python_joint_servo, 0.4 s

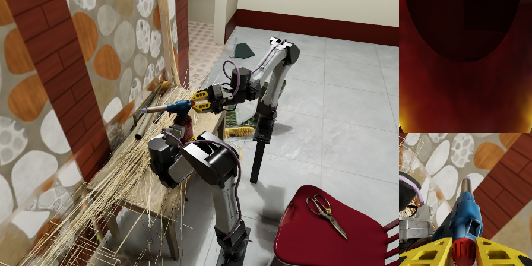R joints 65 75 46 33 23 -41, 239 19 749, 75 66 9, 47 -62 63, 18. L joints -24 104 42 57 75 3, 271 37 597, -16 -99 -2, -99 16 3, 65. Camera -30 757 1324, 24 -70 -67, -95 -32 0
right.servo_j([1.129, 1.303, 0.812, 0.584, 0.406, -0.724])
right.gripper.move(0.018)
left.servo_j([-0.413, 1.808, 0.733, 0.991, 1.317, 0.048])
left.gripper.move(0.065)

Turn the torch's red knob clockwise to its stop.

right.servo_j([1.120, 1.297, 0.811, 0.575, 0.398, -0.080])
right.gripper.move(0.015)
left.servo_j([-0.410, 1.808, 0.733, 0.994, 1.318, 0.052])
left.gripper.move(0.025)
